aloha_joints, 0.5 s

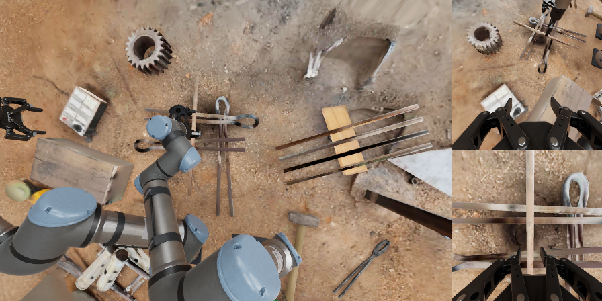R joints -47 -115 -106 -50 90 42, 513 141 63, -1 0 -100, 0 -100 0, 46. L joints -32 -130 -40 -116 79 127, 519 628 311, 1 -35 -94, -93 -36 12, 87. Camera 464 -166 956, -1 16 -99, 6 -98 -16
[-0.558, -2.274, -0.702, -2.032, 1.376, 2.215, 1.00, -0.825, -2.005, -1.846, -0.865, 1.573, 0.738, 0.53]

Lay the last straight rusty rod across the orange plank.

[-0.558, -2.274, -0.702, -2.032, 1.376, 2.215, 1.00, -0.825, -2.038, -1.860, -0.822, 1.573, 0.738, 0.52]
